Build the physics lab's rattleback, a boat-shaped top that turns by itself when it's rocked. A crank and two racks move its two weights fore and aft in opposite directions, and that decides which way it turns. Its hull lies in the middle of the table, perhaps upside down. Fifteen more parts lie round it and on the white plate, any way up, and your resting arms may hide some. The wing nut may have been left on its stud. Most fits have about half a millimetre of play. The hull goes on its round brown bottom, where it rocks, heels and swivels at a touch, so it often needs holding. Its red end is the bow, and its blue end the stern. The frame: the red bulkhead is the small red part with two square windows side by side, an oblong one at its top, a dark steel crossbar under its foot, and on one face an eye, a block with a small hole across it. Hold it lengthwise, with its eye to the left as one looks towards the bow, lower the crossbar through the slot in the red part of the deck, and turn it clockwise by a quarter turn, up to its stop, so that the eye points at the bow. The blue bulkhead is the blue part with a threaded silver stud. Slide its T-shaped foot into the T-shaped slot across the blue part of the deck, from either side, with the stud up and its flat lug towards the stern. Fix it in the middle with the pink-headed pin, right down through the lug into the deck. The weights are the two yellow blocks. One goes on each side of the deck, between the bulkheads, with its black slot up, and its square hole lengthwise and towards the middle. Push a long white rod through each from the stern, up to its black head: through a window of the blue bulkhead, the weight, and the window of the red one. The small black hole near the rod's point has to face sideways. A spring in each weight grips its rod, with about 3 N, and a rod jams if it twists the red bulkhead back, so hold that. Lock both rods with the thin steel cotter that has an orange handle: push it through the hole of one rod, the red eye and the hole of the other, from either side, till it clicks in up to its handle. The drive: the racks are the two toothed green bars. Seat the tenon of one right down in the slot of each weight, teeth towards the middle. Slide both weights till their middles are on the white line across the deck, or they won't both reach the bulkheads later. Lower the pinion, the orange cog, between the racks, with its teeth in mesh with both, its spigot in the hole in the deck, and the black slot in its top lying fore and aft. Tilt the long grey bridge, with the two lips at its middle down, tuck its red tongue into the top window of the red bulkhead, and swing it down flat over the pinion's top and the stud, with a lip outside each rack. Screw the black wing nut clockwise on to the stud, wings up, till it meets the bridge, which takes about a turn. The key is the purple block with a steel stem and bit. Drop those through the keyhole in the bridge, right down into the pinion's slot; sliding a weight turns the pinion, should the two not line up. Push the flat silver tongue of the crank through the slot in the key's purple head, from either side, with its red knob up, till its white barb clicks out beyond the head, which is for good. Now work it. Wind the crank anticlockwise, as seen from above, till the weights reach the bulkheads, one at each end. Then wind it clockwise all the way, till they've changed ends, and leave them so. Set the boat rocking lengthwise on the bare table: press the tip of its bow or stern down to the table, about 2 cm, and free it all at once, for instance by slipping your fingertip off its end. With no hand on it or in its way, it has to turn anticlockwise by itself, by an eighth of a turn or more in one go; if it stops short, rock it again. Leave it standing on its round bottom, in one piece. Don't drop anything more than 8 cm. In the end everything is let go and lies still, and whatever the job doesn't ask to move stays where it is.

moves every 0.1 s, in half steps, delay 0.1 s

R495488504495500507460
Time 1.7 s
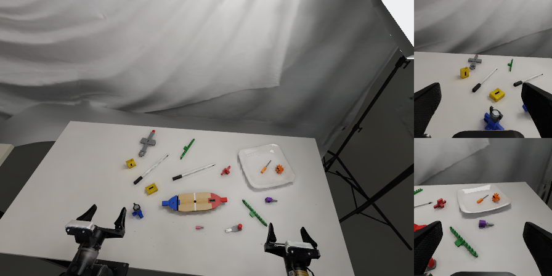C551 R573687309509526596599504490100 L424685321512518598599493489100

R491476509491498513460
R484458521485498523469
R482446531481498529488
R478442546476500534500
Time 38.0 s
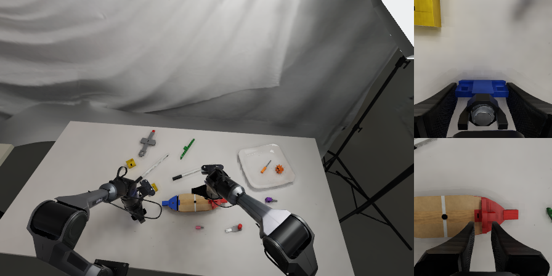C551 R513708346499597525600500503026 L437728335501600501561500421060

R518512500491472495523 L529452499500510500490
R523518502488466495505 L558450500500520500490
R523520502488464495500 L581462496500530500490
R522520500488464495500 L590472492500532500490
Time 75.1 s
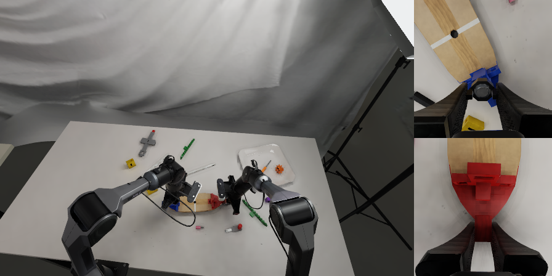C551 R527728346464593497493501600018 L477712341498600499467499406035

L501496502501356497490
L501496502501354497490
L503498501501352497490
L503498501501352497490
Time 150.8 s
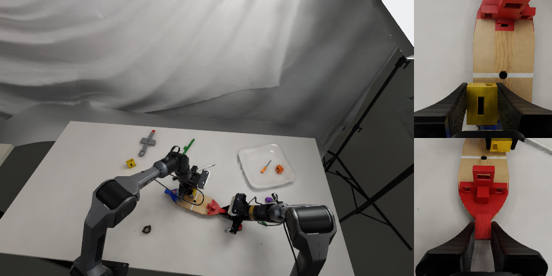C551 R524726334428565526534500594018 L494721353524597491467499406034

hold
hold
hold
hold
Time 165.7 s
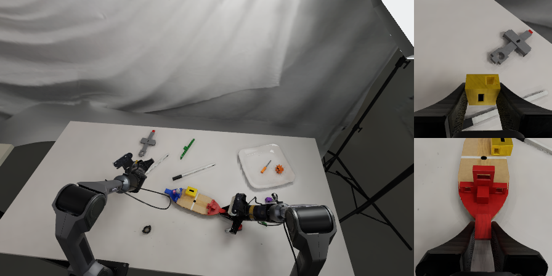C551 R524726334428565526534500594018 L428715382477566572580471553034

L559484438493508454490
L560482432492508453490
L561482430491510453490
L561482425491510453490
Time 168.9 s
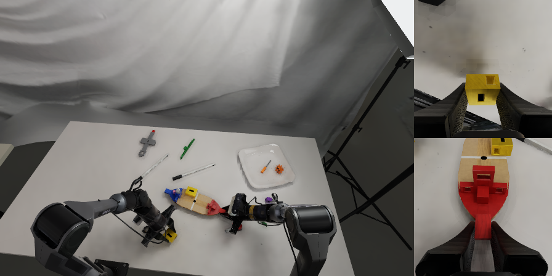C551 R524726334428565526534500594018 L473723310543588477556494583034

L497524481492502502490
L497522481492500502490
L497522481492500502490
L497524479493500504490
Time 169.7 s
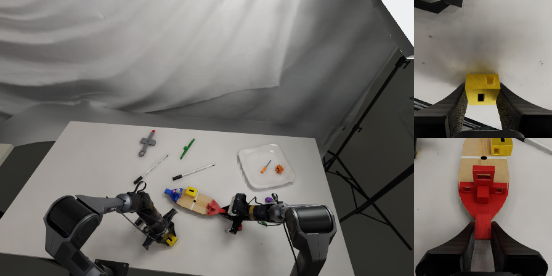C551 R524726334428565526534500594018 L473729308541587474557498582034

L497504486
L497504486
L497504488
L497502490
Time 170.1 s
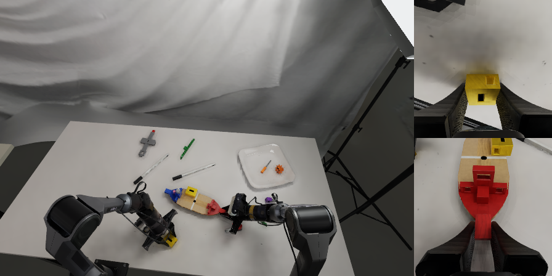C551 R524726334428565526534500594018 L473729308541587473557498582034

L498502492
L498502492
L496502493496500502514
L497502495498500501514
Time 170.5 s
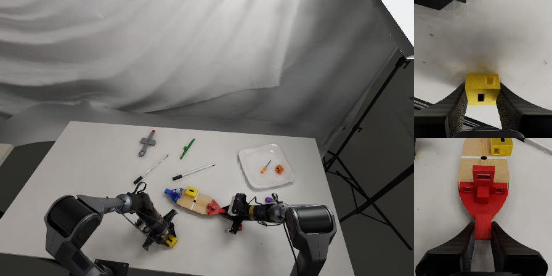C551 R524726334428565526534500594018 L473729307541587473557499582036

L497502495498500501510
hold
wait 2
L491484509
L483468515
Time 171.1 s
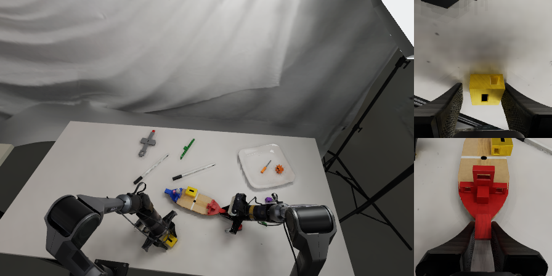C551 R524726334428565526534500594018 L473729306541587472557500582047

L475452517503502501500
L476440523505504502500
L480452514513518505524
L484468503519528506524
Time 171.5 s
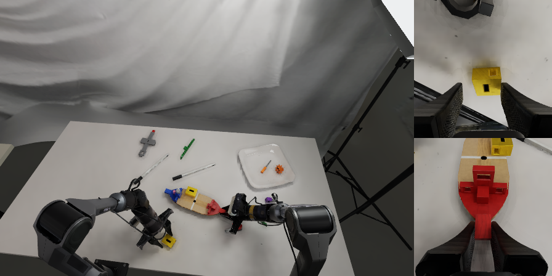C551 R524726334428565526534500594018 L468724307539587470559502581052

L486486498523536506513
L489492496526540507500
L492496497526542507500
L492498497528542506500
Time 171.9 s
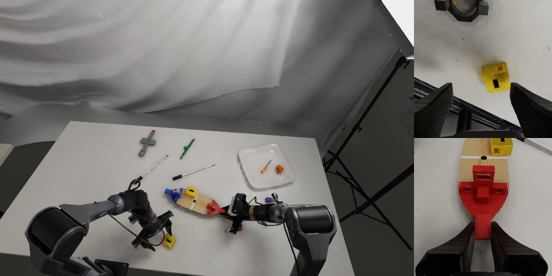C551 R524726334428565526534500594018 L466722305529591471573499569070

L494498501529542506500
L495498503529542506500
L496498506529542504500
L497498508530542503500
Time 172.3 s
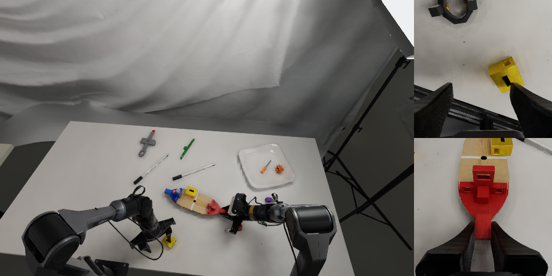C551 R524726334428565526534500594018 L464723302518595475587496550070

L498496510530542501500
L501494511530542501500
L504492513529542499500
L507490514530542498500
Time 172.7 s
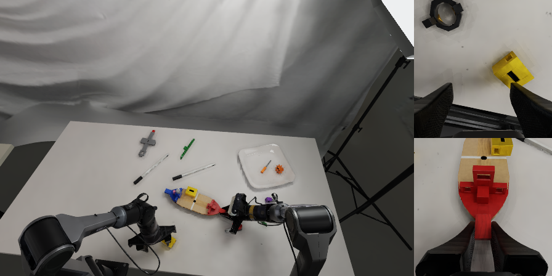C551 R524726334428565526534500594018 L462723301510598483596495528070

L510490515530544497500
L512488514530544497500
L514488515530544497500
L519486515529544495500
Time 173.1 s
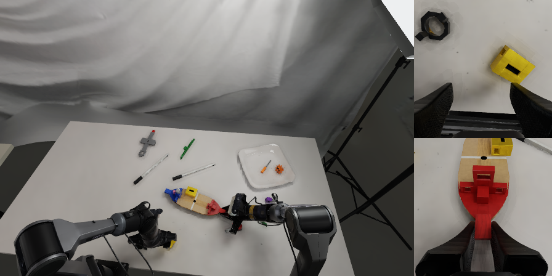C551 R524726334428565526534500594018 L462723301506600492600495504070

L520484514528544493500
L523482515528544493500
L527480514528544493500
L529480513528544493500
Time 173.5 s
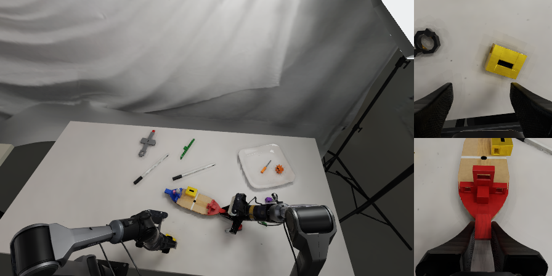C551 R524726334428565526534500594018 L463722301505600503598496480070

L530478512527544491500
L534478510526544489500
L537476507526544489500
L538474506525544488500
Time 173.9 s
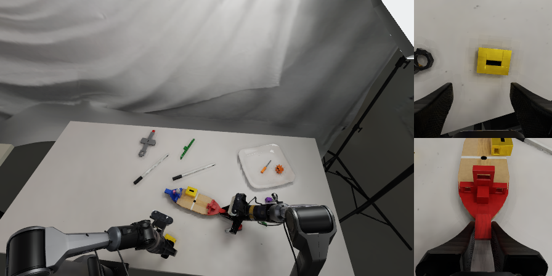C551 R524726334428565526534500594018 L465721301507599513590499457070

L532478506519530489500
L524482508513518489500
L519486506506508490500
L519486506505506491500
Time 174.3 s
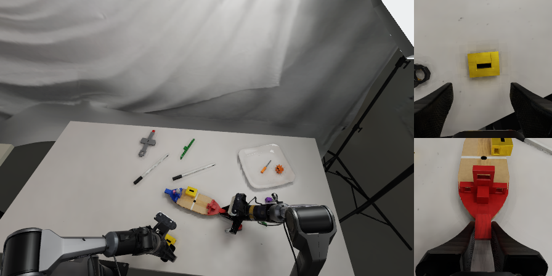C551 R524726334428565526534500594018 L468720301510598518583502444070

L519486506505504491500
L519486506505502491500
L516488505505502491500
L513490505504502494500
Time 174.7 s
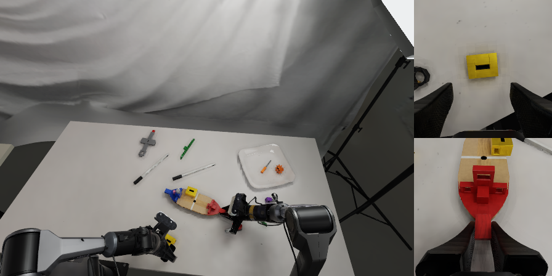C551 R524726334428565526534500594018 L468719302512597519582501443070

L508494503
L505496502
L503496501
L503498501
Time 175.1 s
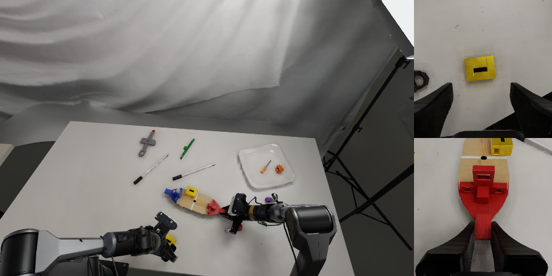C551 R524726334428565526534500594018 L469718302514597520582500442070

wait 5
L502510504500492500500
L504518507500486500500
L505526511501482497500
L505532511500480500500
L502536508500486500500
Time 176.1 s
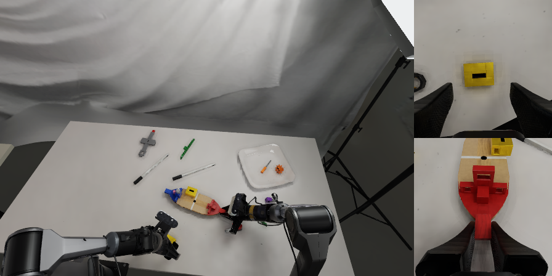C551 R524726334428565526534500594018 L471720304515596523586498448070

L494538505499492503500
L491536504
L487528502498498505500
L487526500496498506500
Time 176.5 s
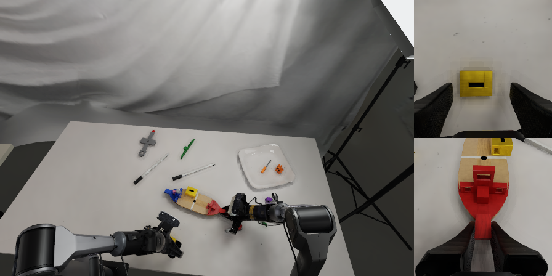C551 R524726334428565526534500594018 L473723305516596524587497452070

L487528500496498506500
L485532501496498506500
L485532501498498505500
L484526499498498505500
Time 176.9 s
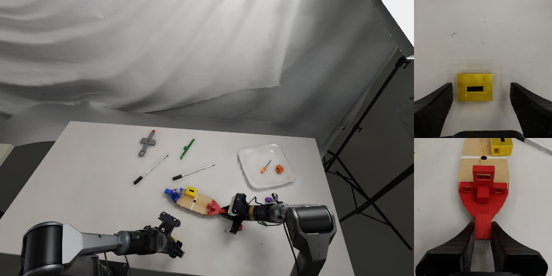C551 R524726334428565526534500594018 L474726305516596524587497452070

L484520499498498505500
L483516497496498506500
L483514497497498508500
L482514495497498508500
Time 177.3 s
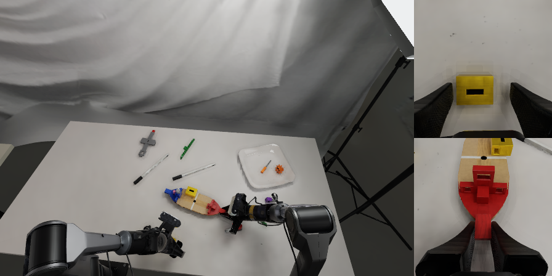C551 R524726334428565526534500594018 L474727306517596524588497452070

L482514495496498506500
L485510496498498505500
L487508497
L493504499
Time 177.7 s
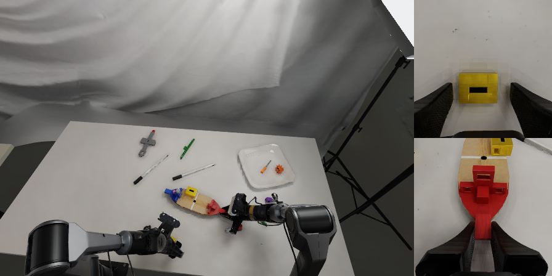C551 R524726334428565526534500594018 L472728305515596523588498452070

L496502500
hold
hold
L498500501500500500462
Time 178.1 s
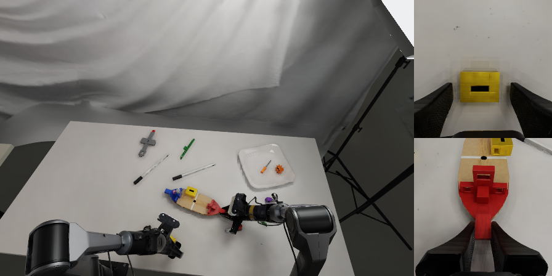C551 R524726334428565526534500594018 L472728305514596523588499453070

L498500501500500500462
L500500500500500500476
L500500500500502500490
L500500500500502500490
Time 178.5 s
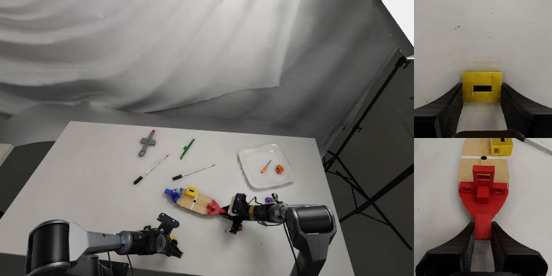C551 R524726334428565526534500594018 L472728305514596523588499453044

L500500500500500500490
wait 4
L500482500
L500462500
L513448518501498502490
L534438537
L551442558502494495490
L554448569504492494490
